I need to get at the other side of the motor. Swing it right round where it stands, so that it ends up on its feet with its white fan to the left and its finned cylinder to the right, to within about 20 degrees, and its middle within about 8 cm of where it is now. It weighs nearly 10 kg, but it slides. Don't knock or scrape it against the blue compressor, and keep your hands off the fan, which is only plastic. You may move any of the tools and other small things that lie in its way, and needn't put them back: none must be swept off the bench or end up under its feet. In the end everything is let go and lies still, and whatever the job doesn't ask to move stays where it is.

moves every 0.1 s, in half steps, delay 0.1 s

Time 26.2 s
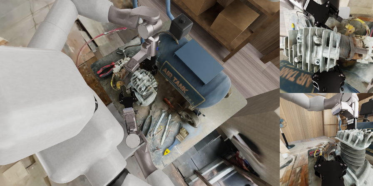C575 R482686306484502599599504516037e532655178 L512686326501595468428523565040e435613371

R484484502505496503500 L511488479495502495500
R496492499502498499505 L506490492497500497514
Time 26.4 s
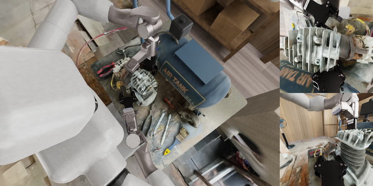C575 R482686306484502599599504516037e532655178 L512686326501595468428523565040e435613371

R505502497499502496505 L502492506502500499510
R510500483 L499482513499500498506
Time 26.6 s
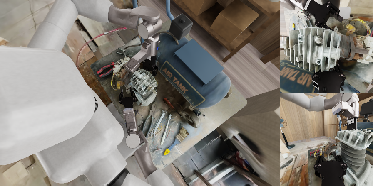C575 R482685305484501599599503516040e532655177 L513685325501594467428523565047e435613371

R513500472 L497474513e490458503
R525498454 L500454516497498495500e483444505
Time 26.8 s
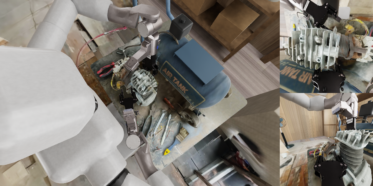C575 R483685304485502599599502515041e533653176 L512683326501594466428524565050e434611371

R536496441 L500438523496498493500
R543500429 L494430526494496491500
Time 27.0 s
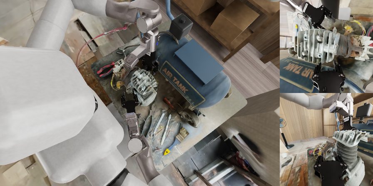C575 R487685299485501599599502515041e534649173 L512678328503594465428527564050e432606372

R546500424 L489430528494496493500
R537502437e499442457 L487444522496498493500e465458501
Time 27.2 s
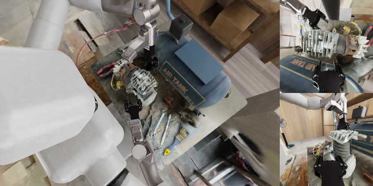C575 R491684292485501599599502515041e535642168 L511671330506592462428530563050e429603372

R527502452e496458468 L488458518498498494500e471456499
R512500474 L490478511
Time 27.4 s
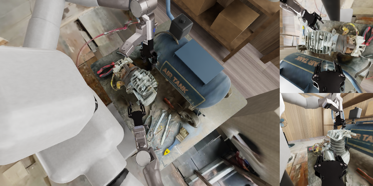C575 R495684286485501599599502515041e535637164 L510666332508592461428533562050e426600373

R502502491 L497492505
hold
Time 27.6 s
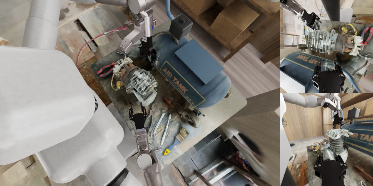C575 R496684284485502599599502515041e535635163 L510664333509592461428533561050e424597373

hold
hold
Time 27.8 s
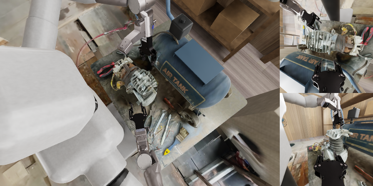C575 R496684284485502599599502515041e535635163 L510664333509592461428533561050e424597373

hold
hold
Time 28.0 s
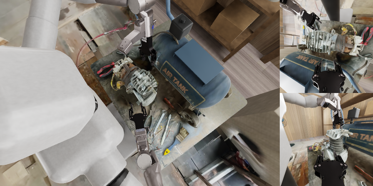C575 R496684284485502599599502515041e535635163 L510664333509592461428533561050e424597373

hold
hold
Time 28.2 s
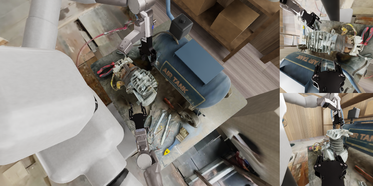C575 R496684284485502599599502515041e535635163 L510664333509592461428533561050e424597373

hold
hold
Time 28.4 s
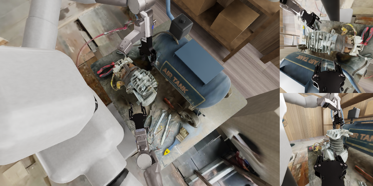C575 R496684284485502599599502515041e535635163 L510664333509592461428533562050e424597373

hold
hold
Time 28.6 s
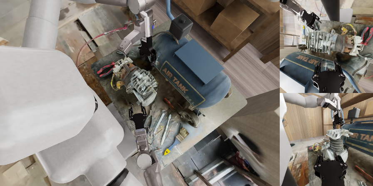C575 R496684284485502599599502515041e535635163 L510664333509592461428533562050e424597373

hold
hold
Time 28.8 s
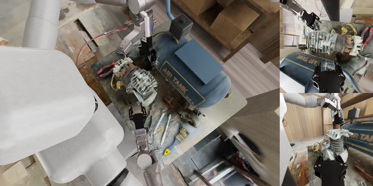C575 R496684284485502599599502515041e535635163 L510664333509592461428533562050e424597373

done
